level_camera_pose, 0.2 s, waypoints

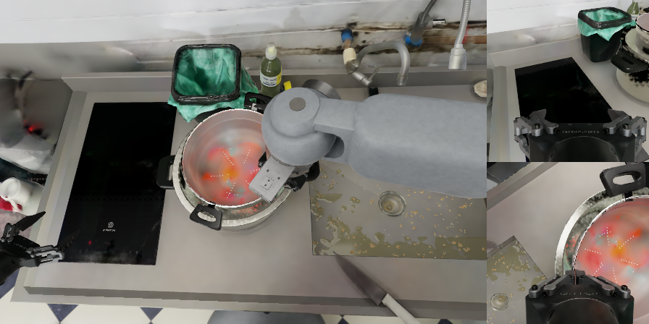R 26 643 230, -8 99 11, -80 -13 58, 3. L -456 676 165, 33 57 75, 92 0 -40, 102. Camera 858, -6 91 40, 100 7 0
R507661307492599511420487558003 L386669291533557575592500460102

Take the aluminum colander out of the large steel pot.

R506647309490599513420484558000
